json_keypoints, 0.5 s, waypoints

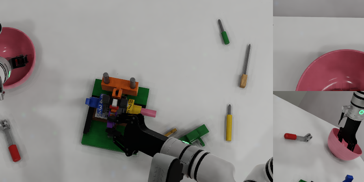R 324 39 104, 52 75 -41, 78 -23 58, 22. L 512 273 47, 48 7 -87, 10 -99 -3, 57. Camera 102 9 1035, 30 -3 -95, -9 -100 0
{"right": {"points": [261.1, -50.2, 152.7, 307.5, 44.3, 91.5, 340.6, 34.6, 116.1]}, "left": {"points": [454.0, 264.3, 152.1, 515.4, 234.7, 46.0, 507.9, 311.7, 48.5]}}

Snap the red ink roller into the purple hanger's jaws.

{"right": {"points": [261.1, -50.2, 152.6, 307.4, 44.4, 91.3, 340.8, 34.5, 116.2]}, "left": {"points": [462.6, 265.5, 130.2, 524.9, 236.0, 24.6, 517.3, 312.8, 26.9]}}
